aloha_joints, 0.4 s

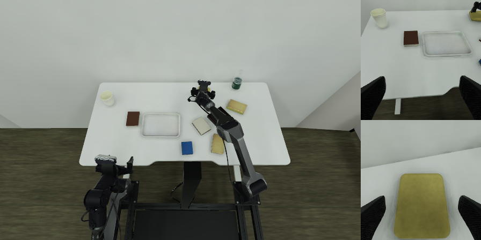R joints 26 151 -126 -47 40 67, 620 -116 55, 73 -16 -66, -21 -98 0, 99. L joints -1 -1 -27 -3 66 1, 101 299 219, 82 -7 -57, -5 -100 4, 100. Camera -161 32 1033, 50 0 -87, 1 -100 1
[-0.018, -0.017, -0.476, -0.052, 1.144, 0.023, 1.00, 0.452, 2.628, -2.200, -0.812, 0.692, 1.166, 0.99]

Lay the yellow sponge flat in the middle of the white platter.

[-0.018, -0.017, -0.476, -0.052, 1.144, 0.023, 1.00, 0.445, 2.670, -2.239, -0.811, 0.687, 1.162, 1.00]
